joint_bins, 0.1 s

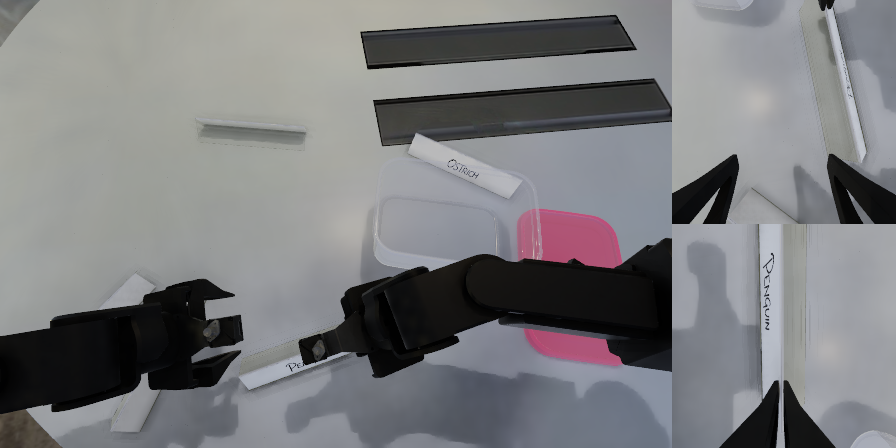R joints -80 33 94 -113 -73 27 65, 316 -36 60, -5 31 -95, 95 31 5, 3. L joints 85 -60 -99 128 66 -9 -47, 327 133 93, 25 -50 -83, -97 -16 -20, 69. Camera 271 2 562, 39 -2 -92, -1 -100 2

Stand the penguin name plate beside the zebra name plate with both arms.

128 128 128 129 128 125 128 0 128 128 128 128 128 128 128 178
